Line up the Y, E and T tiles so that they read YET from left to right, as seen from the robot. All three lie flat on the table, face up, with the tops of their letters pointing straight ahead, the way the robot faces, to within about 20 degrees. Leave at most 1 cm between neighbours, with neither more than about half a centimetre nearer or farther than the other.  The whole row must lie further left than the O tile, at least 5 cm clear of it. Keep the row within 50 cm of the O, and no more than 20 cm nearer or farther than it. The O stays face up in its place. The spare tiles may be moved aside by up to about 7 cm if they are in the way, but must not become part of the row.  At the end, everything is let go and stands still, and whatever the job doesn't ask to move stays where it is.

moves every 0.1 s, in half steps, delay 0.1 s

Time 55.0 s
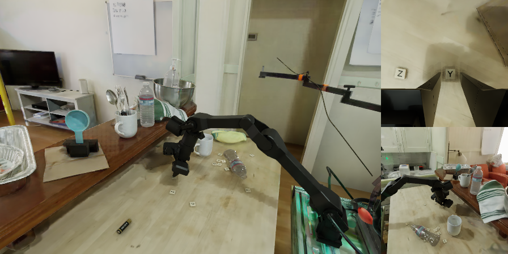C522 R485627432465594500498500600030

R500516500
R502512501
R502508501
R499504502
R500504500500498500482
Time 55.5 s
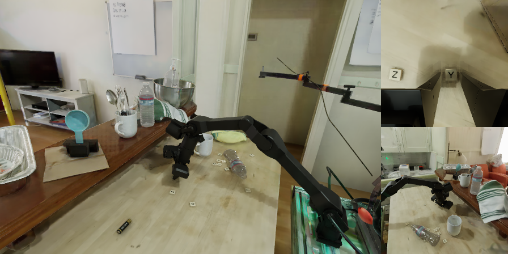C522 R486630432465594500498500600030

R500502500500498500482
R500500500500500500492
hold
R500492500
R500482500
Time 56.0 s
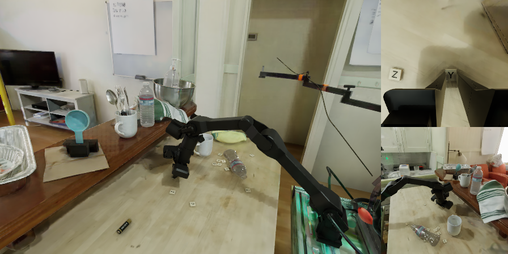C522 R486630432465594499497500600015

R500474500502500501507
R500474500
R500472500
R500474500
R500484500
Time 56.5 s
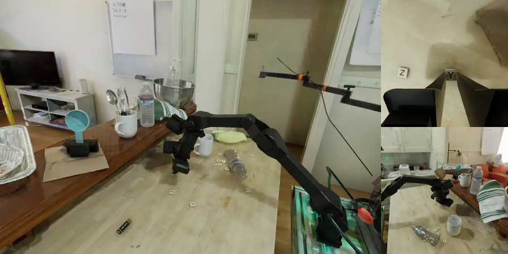C522 R486623432464593500498499600015

R500494500
hold
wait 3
R501498498
R504496495498502499500
R511496491498504499500
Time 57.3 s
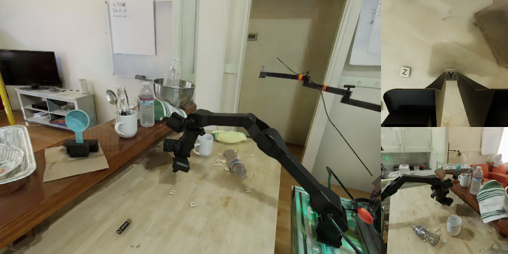C522 R486623432465594500498500600015

R516490488500508500500
R524488484500510500500
R531490479500512500500
R538488475500514500500
R543492471500516500500
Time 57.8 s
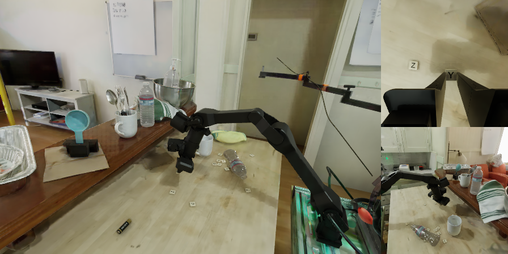C522 R492620428465594503507500600015

R550496469500516500500
R556498466500518500500
R561500466498518499500
R565504464500518500500
R568510461500518500500
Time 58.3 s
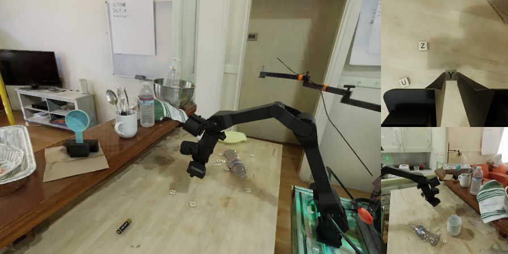C522 R507619419466594508521500598015

R568512464499516502500
R567516465499516502500
R564518468500516503500
R560518470502514501500
R554518475500512500500
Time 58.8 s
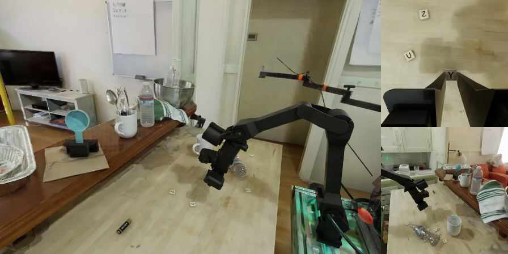C522 R523623411466593513535500594015

R544516480500510500500
R532512485500506500500
R518506492
R507500498
hold
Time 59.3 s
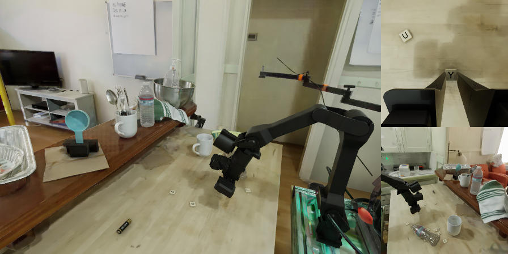C522 R530625408467593514539500592015

hold
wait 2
R500508500
R498516499
R498518499
R500516500
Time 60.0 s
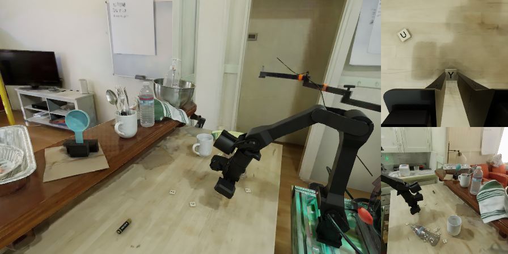C522 R530627408467593514539500592015

R501512498
R500510500
R500508500
R500508500
R501504498500498500514
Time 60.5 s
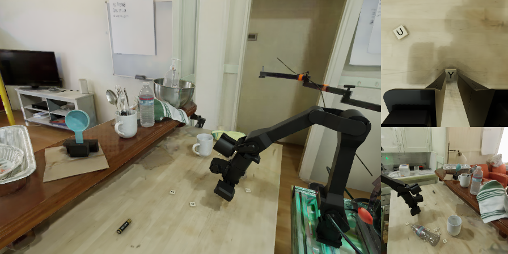C522 R530629408467593515539500592015

R500500500500500500507
hold
R500498500
R501492498500500500514
R501484498500500500507
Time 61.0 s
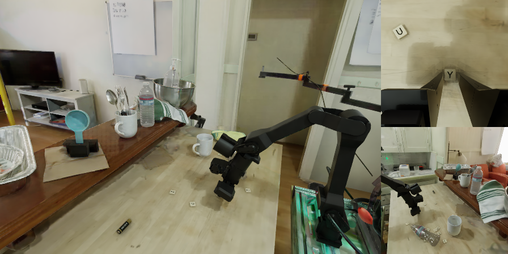C522 R530629407467593514539499592026

R500478500500500500505
R500476500
R499474502
R500476500
R500484500
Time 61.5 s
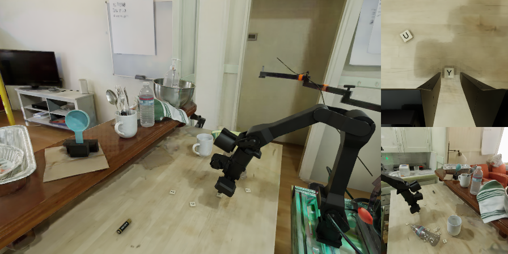C522 R530623408467593514539499592030

R498494499
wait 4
R500500506500498500500
R498498517502494494500
R498496536506490487500
R498496551508482478500
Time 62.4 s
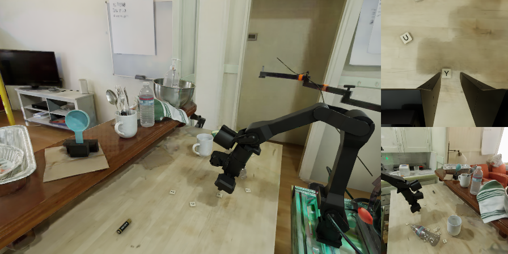C522 R530622410470594515535497593030

R500498564507478474500
R505498573505474470500
R511500579503470466500
R517502581500468466500
R523504581498468466500
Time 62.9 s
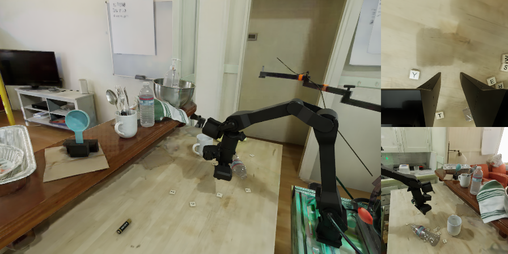C522 R531622429492599513510487599030

R528508577493468468500
R529508570491468471500
R530508560490472475500
R530508547490476478500
R525508535490482484500
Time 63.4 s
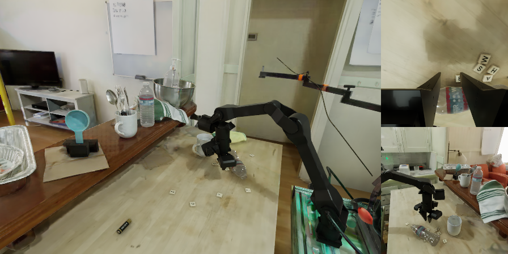C522 R539624445513599506483496599030

R516506522495490490500
R506502508
hold
hold
hold
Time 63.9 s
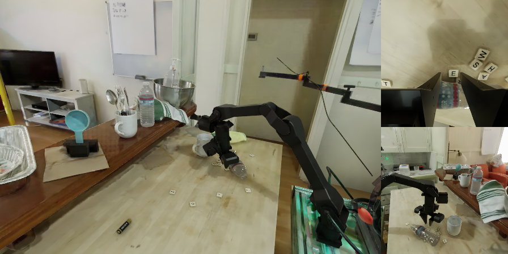C522 R541625447517598505478499598030

hold
R505510507
R511518512
R512522510500502500500
R508514507
R505512504
R503514503
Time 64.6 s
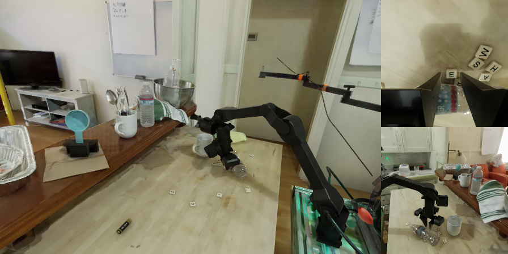C522 R542628449516599505479499598030

R503516503
R503512503
R502508501
R500504500
R500502500500500500482
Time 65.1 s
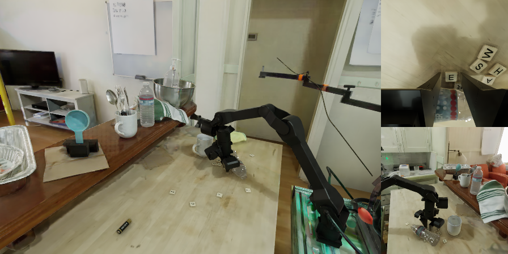C522 R543631450516599505479499598030

R500500500500500500482
R501502498498500499493
hold
R497490497
R497480495
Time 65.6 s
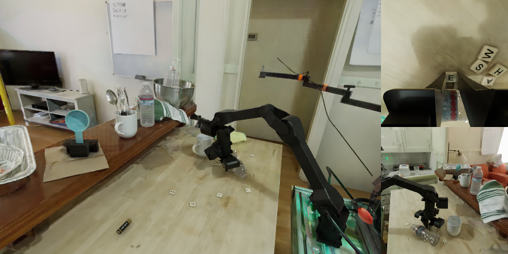C522 R543631450516599505479499598016

R495474493
R495474493
R495474493
R495474493
R497484495
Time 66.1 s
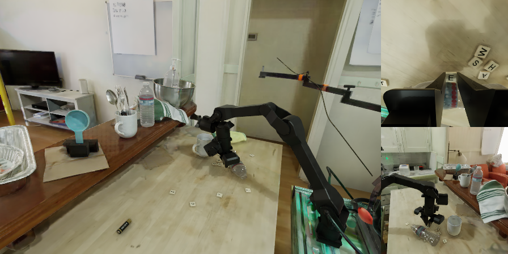C522 R542625448517598505479499598016

R498494499
hold
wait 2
R498500496500504500500
R490502484499510502500
R485506466500518503500
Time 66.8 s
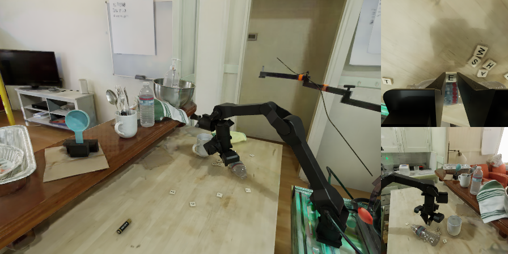C522 R541624447517598504482499598016

R478508449499526504500
R476508437497532503500
R475508428497536503500
R479508424499540502500
R482508421499540502500
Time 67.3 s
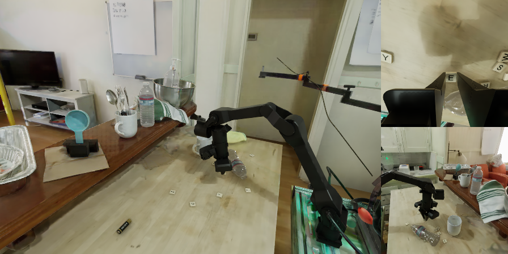C522 R535626431515599499509499600016

R485508423497538500500
R489508430498536499500
R493506441498530499500
R495506454498524499500
R498502472498514499500
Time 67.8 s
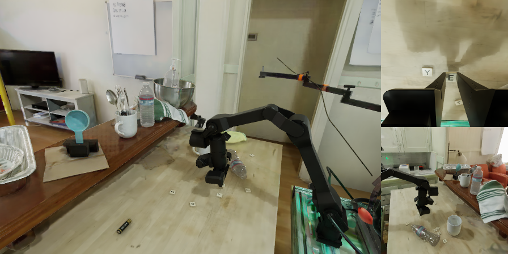C522 R532627415515599495537499593016

R499500489
hold
hold
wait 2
R500504497
R498512496
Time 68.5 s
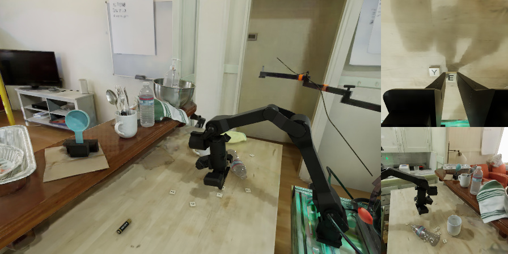C522 R532628414516599494540499592016

R498516496
R498516499
R501512498
R501506498
R500502500500502500504
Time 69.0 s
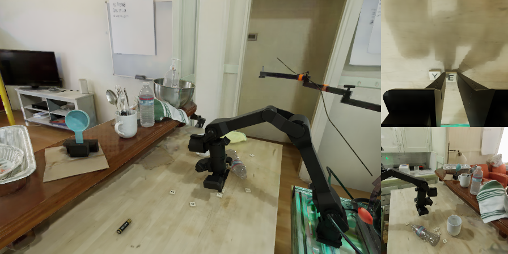C522 R532630414515599494539499592016

hold
R501502498500500500505
hold
R501500498
R499496502
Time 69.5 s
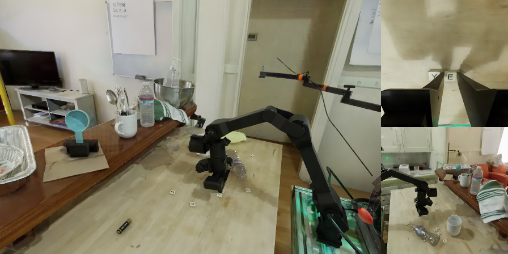C522 R532631414515599494540499592021

R500490500
R500484500
R501478498501516498500
R498476499504532498500
R501476498505540497500
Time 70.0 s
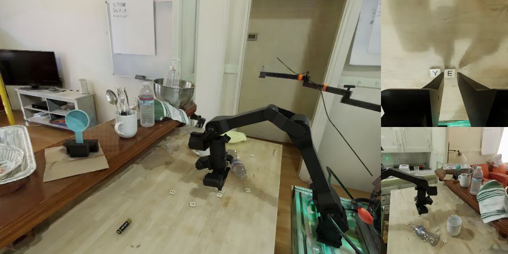C522 R532627414515599494549498587021

R500476500507540498500
R501484498503524500510
R500492500500508500510
hold
hold
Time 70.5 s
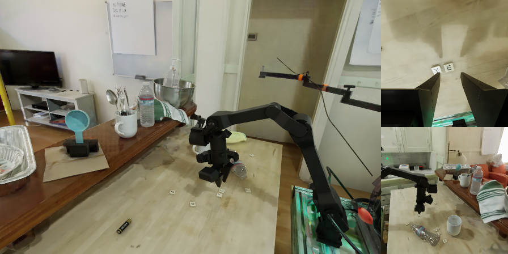C522 R532623414515599494563495577031

hold
hold
R506500500502506501500
R520500504505520504500
R541498511508540507500
R556498514509558508500
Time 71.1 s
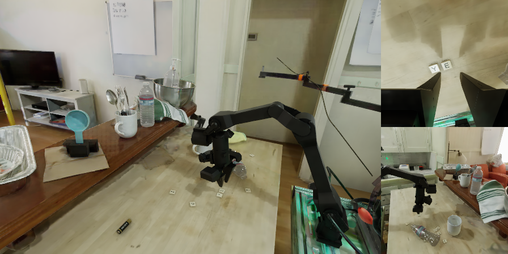C522 R536623415513599495573494568031

R569502512511570509500
R576506507511576512500
R575512502511574512500
R568514498509566511500
R554512496506552508500
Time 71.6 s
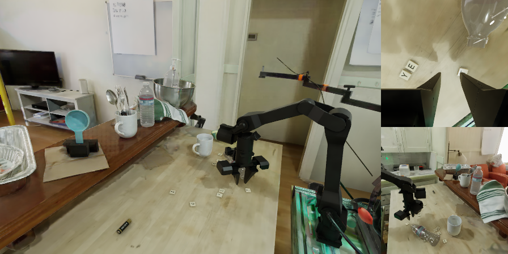C522 R554625416502600500599498512031

R531508498503532505500
R513502498502512504500
hold
hold
hold
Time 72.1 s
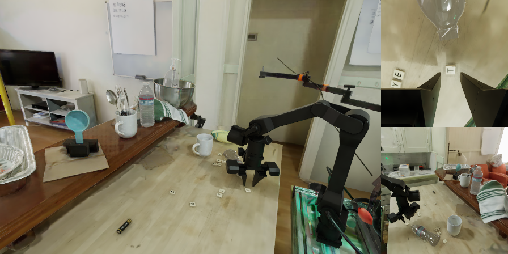C522 R558626416499600502600501498031

hold
R502510501
R501520498
R503520497
R500516500
R500516500
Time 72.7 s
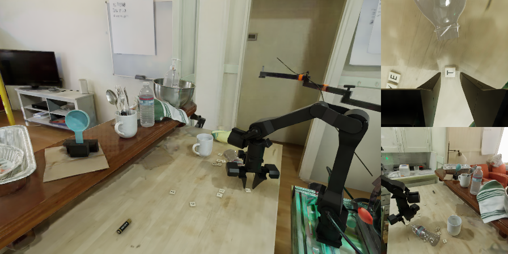C522 R558629416499600502600501498031

R500514500
R500512500
R497508500
R500504500
R500502500498500499481
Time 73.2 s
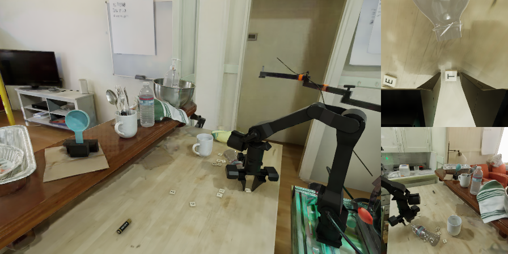C522 R558631416499600502600501498031

R501502498498500499481
R500500500500500500493
hold
R500490500
R501482498
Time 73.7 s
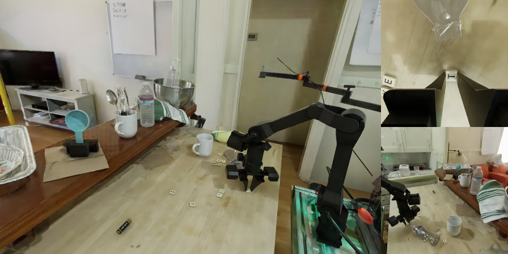C522 R558631416499600502600501498015

R500476500500516500500
R500474500500532500500
R500472500500530500500
R500474500499520502500
R500484500499510502500
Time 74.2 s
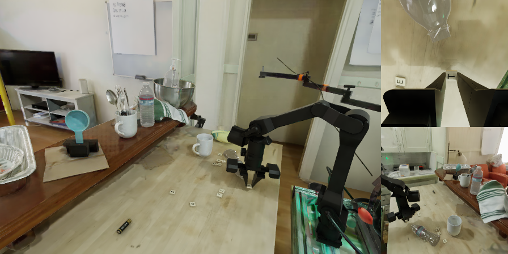C522 R558625415500600501598501481015

R500494500
hold
R500500500502500501507
hold
hold
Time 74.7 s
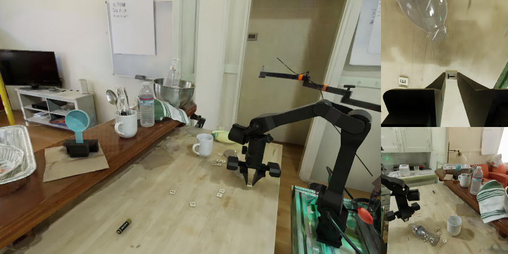C522 R558624416499600501598501479016

hold
hold
R486498504500502500500
R451500513500512500500
R414506520500520500500
R394514519500526500500
